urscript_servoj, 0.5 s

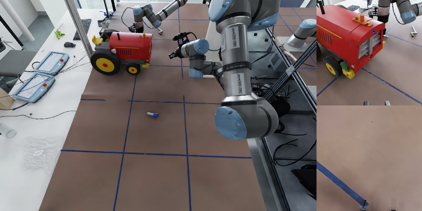R joints 49 -57 73 -73 122 10, 603 -333 21, 0 0 -100, 64 -77 0, 39. L joints -19 -78 -135 -147 -83 -24, 315 228 307, 42 -61 -67, -82 -57 0, 26. Camera 375 1114 1009, 2 -56 -83, -100 -3 0
servoj([0.8560, -1.0034, 1.2677, -1.2665, 2.1308, 0.1824]) # right
rq_move(141) # right
servoj([-0.3354, -1.3572, -2.3533, -2.5627, -1.4508, -0.4203]) # left
rq_move(180) # left

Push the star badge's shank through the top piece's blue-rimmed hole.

servoj([0.8591, -0.9993, 1.2646, -1.2752, 2.1389, 0.1764]) # right
rq_move(255) # right
rq_move(179) # left
